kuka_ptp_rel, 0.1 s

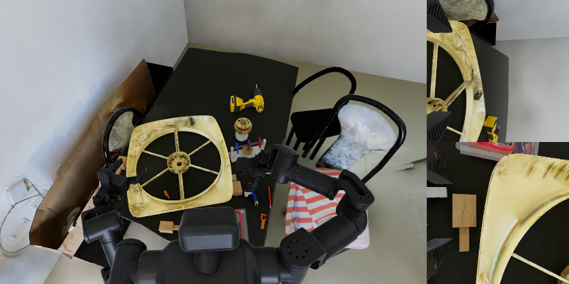R joints -77 -65 84 -120 -26 44 62, 412 -173 78, -4 34 -94, 99 11 0, 81. L joints 4 13 34 -143 9 63 -43, 481 329 220, 92 -28 -27, -29 -96 2, 108. Camera -105 -22 1185, 57 -1 -82, -4 -100 -2

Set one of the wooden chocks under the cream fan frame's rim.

R: PTP_REL {A1 0.33, A2 0.36, A3 0.22, A4 0.00, A5 -0.05, A6 0.17, A7 -0.69}
R: GRIP(82.2)
